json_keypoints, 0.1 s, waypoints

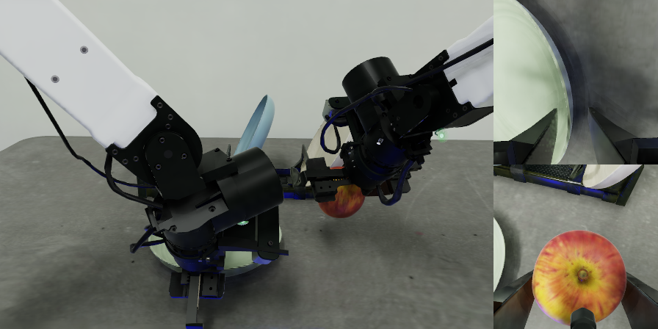R 345 -144 86, 67 19 -72, 28 -96 0, 67. L 226 46 24, 59 2 -81, -81 -1 -59, 26. Camera -227 -31 345, 93 5 -35, 5 -100 0
{"right": {"points": [265.1, -166.7, 171.9, 333.3, -102.1, 85.4, 357.4, -185.6, 85.7]}, "left": {"points": [155.5, 44.4, 121.7, 207.3, 45.9, 11.0, 244.3, 46.4, 37.8]}}

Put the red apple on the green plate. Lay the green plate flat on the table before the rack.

{"right": {"points": [264.6, -166.0, 171.6, 334.6, -106.6, 85.5, 355.8, -179.5, 85.8]}, "left": {"points": [145.0, 43.7, 140.7, 193.9, 43.4, 27.7, 238.1, 44.2, 60.2]}}
